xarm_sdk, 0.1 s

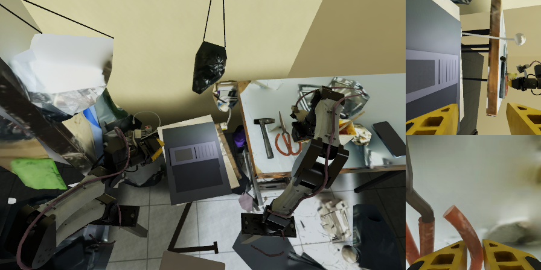R 306 -419 153, -4 1 -100, 21 -98 -2, 12. L 240 130 145, 60 -74 -30, 11 -29 95, 41. Camera -159 -50 947, 50 2 -86, 6 -100 1
right.set_servo_cartesian([305.6, -419.3, 153.2, -178.8, 2.1, 12.4])
right.set_gripper_position(111)
left.set_servo_cartesian([239.9, 130.3, 144.6, 107.6, -5.3, 37.3])
left.set_gripper_position(372)

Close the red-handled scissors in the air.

right.set_servo_cartesian([318.7, -431.0, 129.1, -180.0, 1.1, 11.9])
right.set_gripper_position(0)
left.set_servo_cartesian([229.0, 119.2, 156.1, 104.8, -3.7, 33.0])
left.set_gripper_position(382)
